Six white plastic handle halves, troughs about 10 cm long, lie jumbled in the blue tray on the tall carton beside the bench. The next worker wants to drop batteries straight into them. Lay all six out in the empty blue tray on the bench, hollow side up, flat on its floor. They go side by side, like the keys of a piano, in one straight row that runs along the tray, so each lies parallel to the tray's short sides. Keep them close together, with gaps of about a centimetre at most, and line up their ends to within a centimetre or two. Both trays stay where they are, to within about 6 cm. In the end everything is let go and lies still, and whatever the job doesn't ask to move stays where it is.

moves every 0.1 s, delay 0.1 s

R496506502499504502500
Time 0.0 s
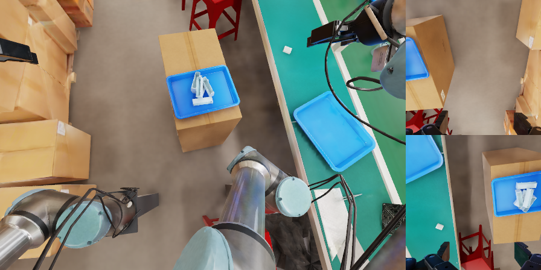C573 R581588340495587549401500489088 L399588317496587549400500491088

R492511503497509505500
R481528508494522511460
R471543513491533517460
R460560518487547522460
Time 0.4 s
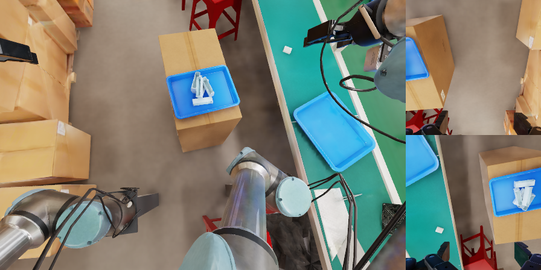C573 R578592341495588547400494500088 L399589317496587549400500491088

R465552516489541519490
R458562519487549521469
R453569521486556522485
R446579523484565524494
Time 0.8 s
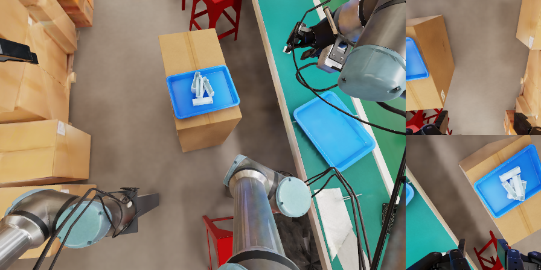C573 R569606345495592540410479539048 L399589317496587549400500491088

R440587525482572524494
R436593527481578523500
R432598528481584522500
R428604530480589521500
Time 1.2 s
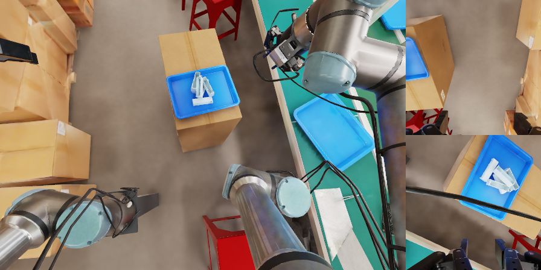C573 R557623351496595530444473579041 L399589317496587549400500491088

R425609531479594519500
R421614532479599517500
R418619533478603514500
R415623534478607511500
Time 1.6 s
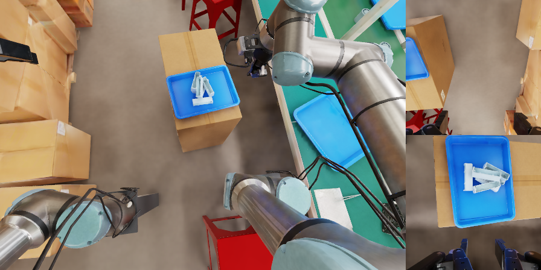C573 R544643357497598517504483598041 L399589317496587549400500491088

R416623534479607508500
R417624533479606505500
R425616529481595502500
R434608525483583500500
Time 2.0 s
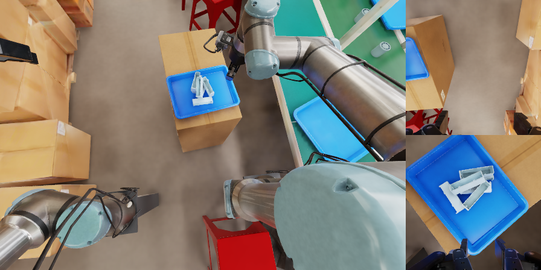C573 R531662363498600506558496581041 L399589317496587549400500491088

R447594519487566499500
R460578513490549499500
R474558507494532499500
R485537504497518499500
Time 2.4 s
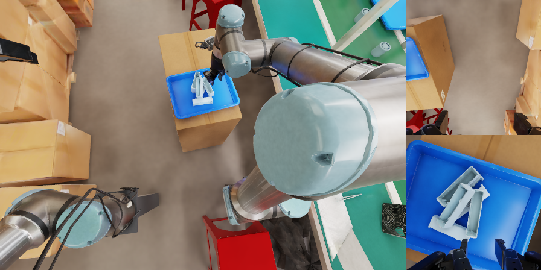C573 R521679367499600497587502550041 L399589317496587549400500491088

R492521502498509499500
R496511501499504500500
R498506501
R499503501
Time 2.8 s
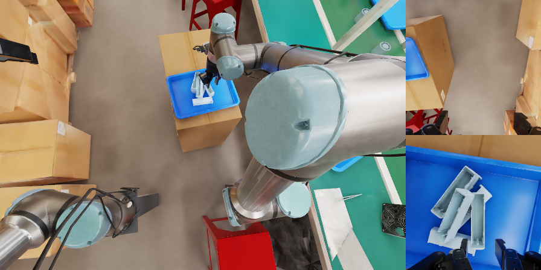C573 R519684367500600496590502543041 L399589317496587549400500491088

hold
hold
hold
hold
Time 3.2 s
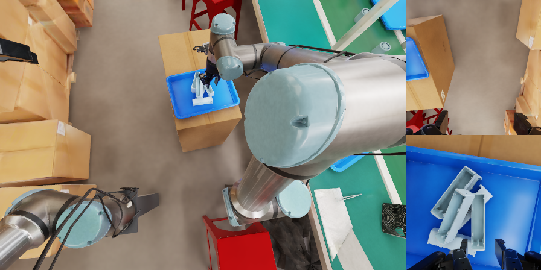C573 R519685367499600496590502543041 L399589317496587549400500491088

hold
R500500500
R500501499
R500507499
R500512499
R500524498
R500534497
R500538497
R500540497
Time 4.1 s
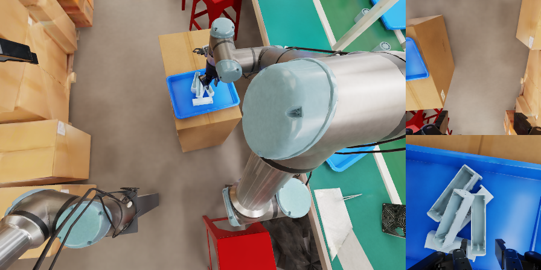C573 R519691367499600496590502543041 L399589317496587549400500491088

R500533497
R500525497
R500517497
R500510498
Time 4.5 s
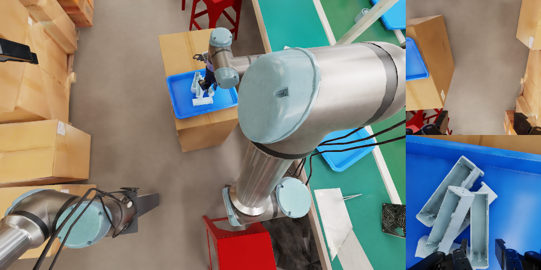C573 R519698367499600496590502543041 L399589317496587549400500491088

R500506498500500499460
R500504498500500499460
R501502498500500499460
R501502499
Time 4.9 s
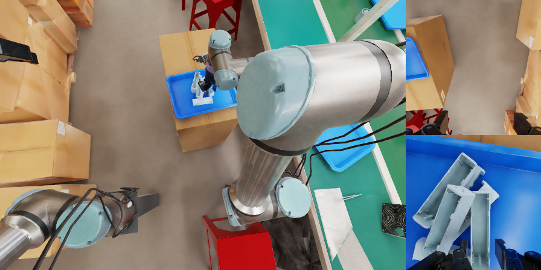C573 R519699367500600496590502543027 L399589317496587549400500491088

R501501499500500500473
R501501499499500500477
R501496499499500500478
R500491499499500500477
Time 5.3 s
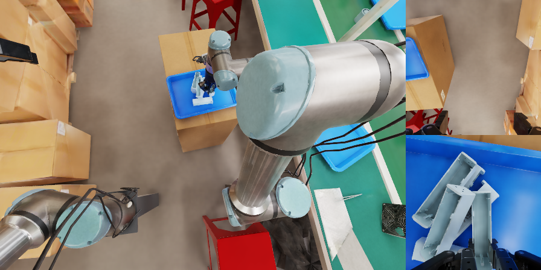C573 R519699367500600496590502543023 L399589317496587549400500491088

R500477499
R500463501
R500451503
R500444502
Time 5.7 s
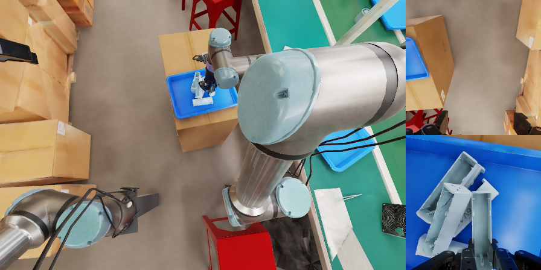C573 R519693366500600495590502543023 L399589317496587549400500491088

R500450502
R500458502
R500471502
R500481502
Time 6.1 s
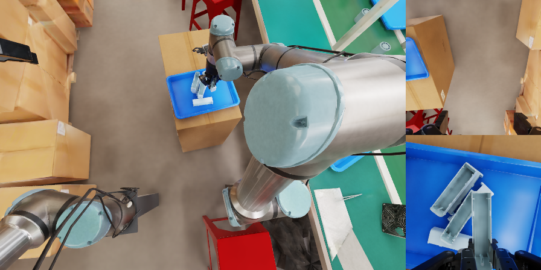C573 R519684366500600495590502543023 L399589317496587549400500491088

R500488502
R500492502
R500495502
R500498502
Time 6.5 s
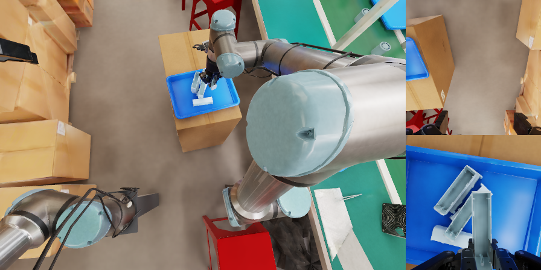C573 R519681366500600495590502543023 L399589317496587549400500491088

hold
hold
hold
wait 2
R500502499
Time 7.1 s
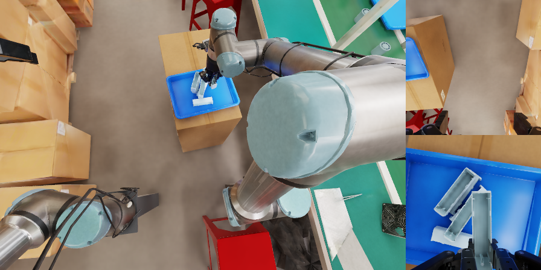C573 R519680367500600496590502543023 L399589317496587549400500491088

R500502499
hold
hold
hold
hold
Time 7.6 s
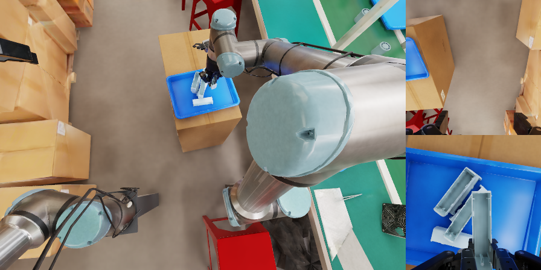C573 R519681366500600496590502543023 L399589317496587549400500491088

hold
R506499497500498500490
R513498494500496500490
R533496486501491500490
R551494479501486500490
R572492470502479501490
R588491463501474501490
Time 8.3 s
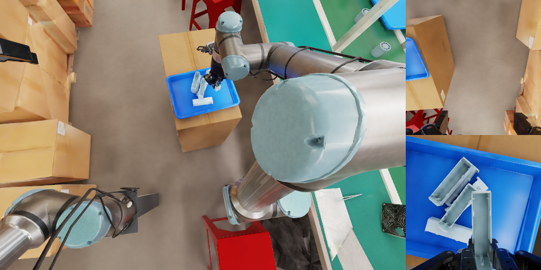C573 R528680363500600496586502550023 L399589317496587549400500491088

R598490458501471501490
R604490455501469501490
R607490454502469501490
R609490453502468501490
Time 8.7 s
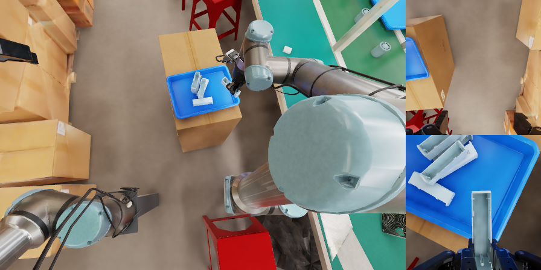C573 R555678351500600496569503572023 L399589317496587549400500491088

R609491452502468500490
R610491452501468500490
R610491451501468500490
R610490451501468500490
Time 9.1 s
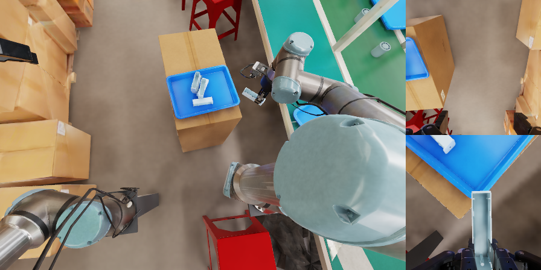C573 R578676342500600498550502586023 L399589317496587549400500491088

R610490451501467500490
R609490451501467500490
R609490450501467500490
R610490450501468500490
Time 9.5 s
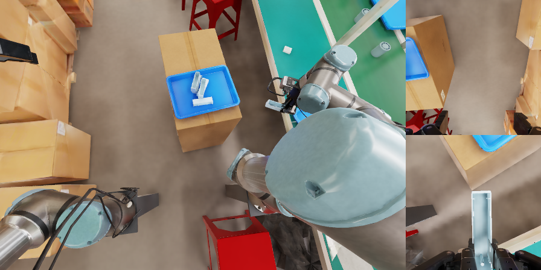C573 R604674330500600498525502597023 L399589317496587549400500491088

R610490450501468500490
R610490450501468500490
R611489451501468500490
R611490451501467500490
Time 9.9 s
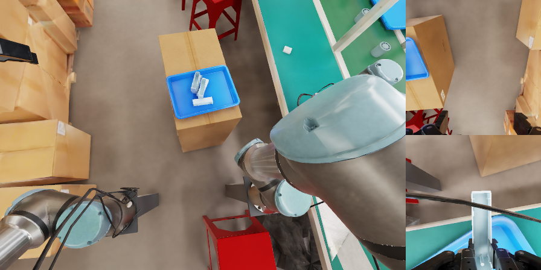C573 R631672319500600499499501600023 L399589317496587549400500491088

R611490451501467500490
R611490451501467500490
R606492453501469499490
R600495455501471499490
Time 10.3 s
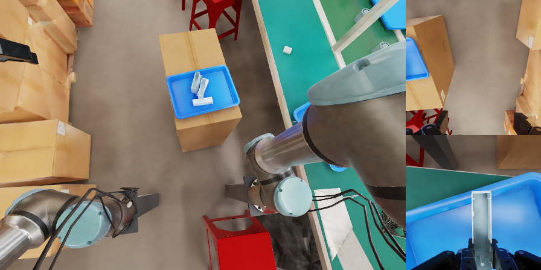C573 R657669308500600500471500596023 L399589317496587549400500491088

R582502463500477499490
R565509471500482499490
R544516481500488500490
R527521488500493500490
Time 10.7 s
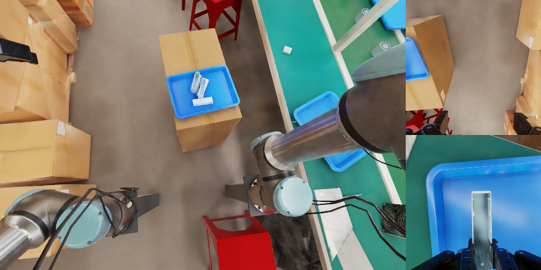C573 R676671299501600500454500589023 L399589317496587549400500491088

R515520493500496500490
R508518497
R504512498
R502508499
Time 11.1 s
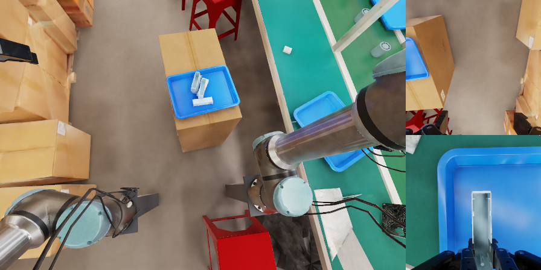C573 R679675298500600500451500587023 L399589317496587549400500491088

R501504500
R501502500
hold
hold
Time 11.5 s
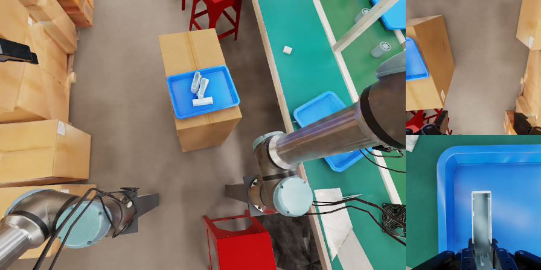C573 R679676298501600500451500587023 L399589317496587549400500491088

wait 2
R501501500
hold
R501506499
R502510498
R502519496
R503527495
R503531494
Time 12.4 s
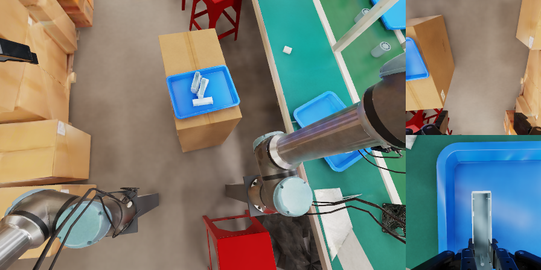C573 R680679297501600500451500587023 L399589317496587549400500491088

R504533493
R503527494
R502521496
R501513497
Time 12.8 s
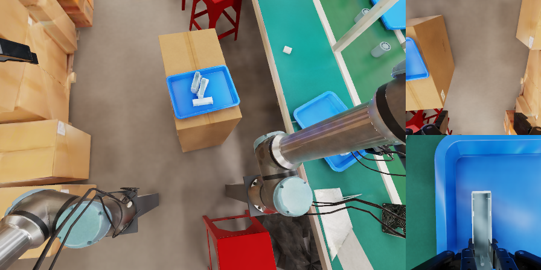C573 R681687296501600500451500587023 L399589317496587549400500491088

R501508498
R500504499501500499514
R500502500501500499508
R500501500500500499508
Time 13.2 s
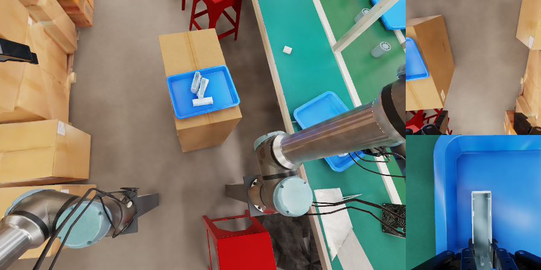C573 R681688295501600501451500587023 L399589317496587549400500491088

R499501500500500500508
R500497500
R500494500
R500484500
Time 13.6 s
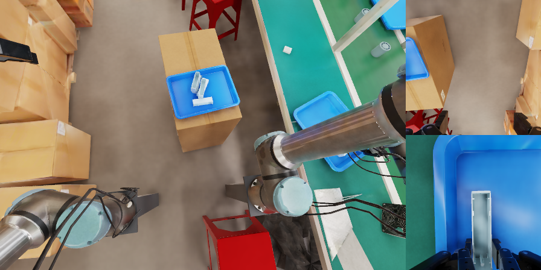C573 R681689295501600501451500587031 L399589317496587549400500491088

R501475500
R494467503
R488463507500498499500
R469468517500496499511
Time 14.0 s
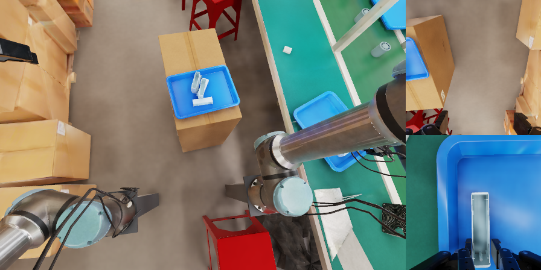C573 R680683295501600501451500587031 L399589317496587549400500491088

R452473526500493500511
R430483536500490500511
R414490544500488500511
R404496549500487500500
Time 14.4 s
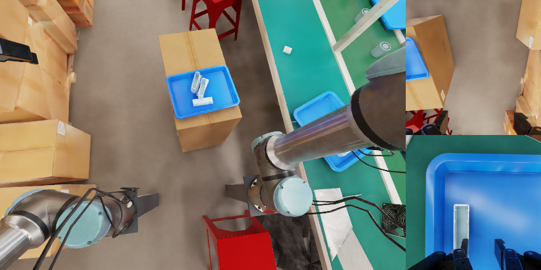C573 R665677304501600501444500583042 L399589317496587549400500491088

R397499552499487500500
R394500553499486500500
R393501553499486500500
R392501553500486500500
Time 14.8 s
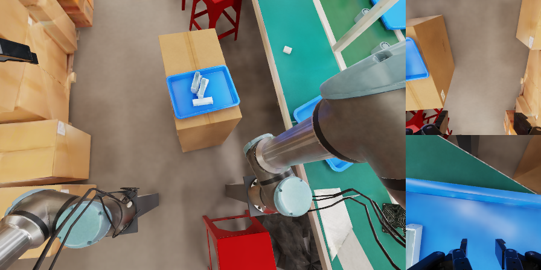C573 R641677317501600501435500576042 L399589317496587549400500491088

R392501553500486500500
R392501554500486500500
R392501554500486500500
R392501554500485500500
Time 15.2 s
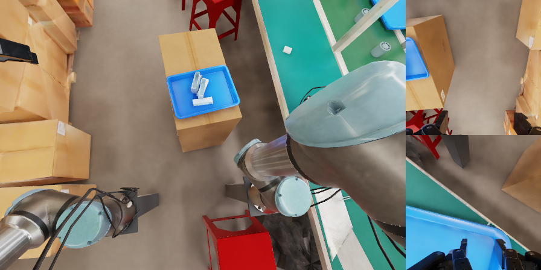C573 R615678330501600501427500568042 L399589317496587549400500491088

R392502554500485500500
R392501554500485500500
R392501554499486500500
R392501555499486500500
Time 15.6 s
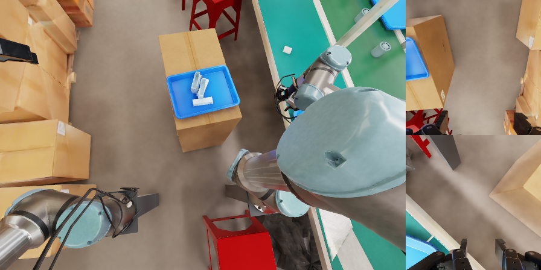C573 R592678341500600501420500560042 L399589317496587549400500491088

R392501555500486500500
R391502555500486500500
R391502554500485500500
R391502554500485500500
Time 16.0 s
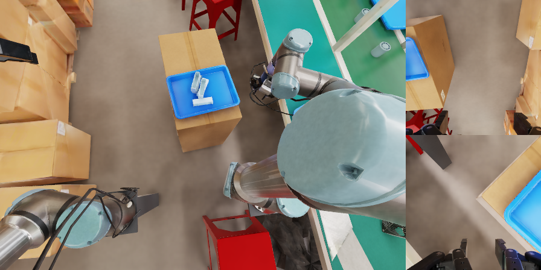C573 R567678355500600501414500550042 L399589317496587549400500491088

R391502554500485500500
R390502554500486500500
R390502555500486500500
R390502555500486500500
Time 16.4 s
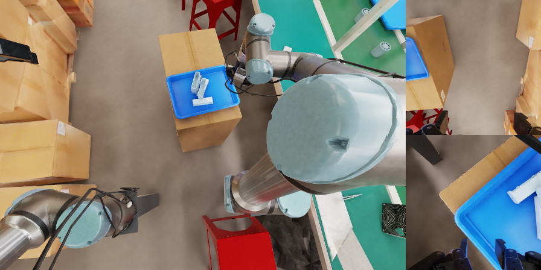C573 R541679368500600501408500539042 L399589317496587549400500491088

R390502555499486500500
R398503551499486500500
R405505546499487500500
R424509536500490500500
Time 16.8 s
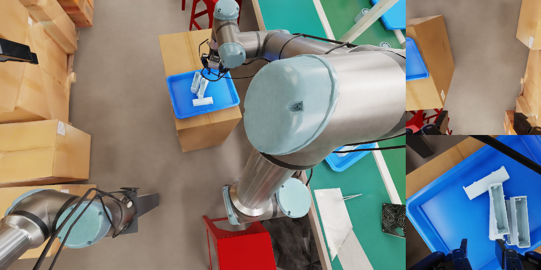C573 R516679381500600500404500528042 L399589317496587549400500491088

R442513527500492500500
R462516517500495500500
R477518510
R488515505
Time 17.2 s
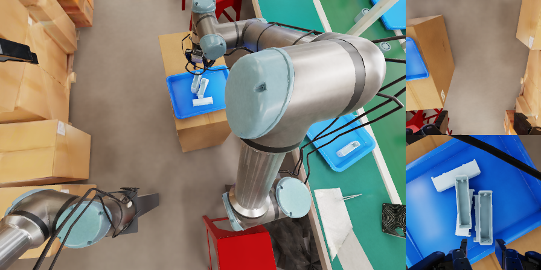C573 R503683388500600500402500522042 L399589317496587549400500491088

R493512503
R496508502
R498504501
R498502501
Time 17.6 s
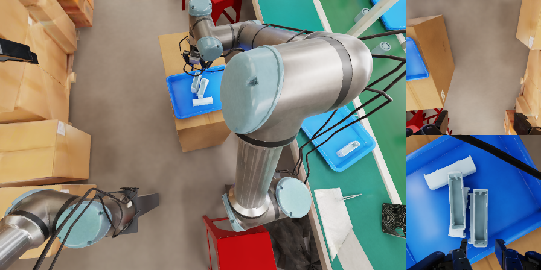C573 R502686388500600500402500522042 L399589317496587549400500491088

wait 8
R501501500
R501502501
R502507502
R502512503
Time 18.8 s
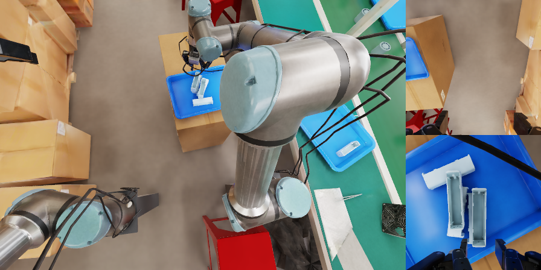C573 R502686388500600500402500522042 L399589317496587549400500491088

R502523503
R502533503
R502537501
R502537501
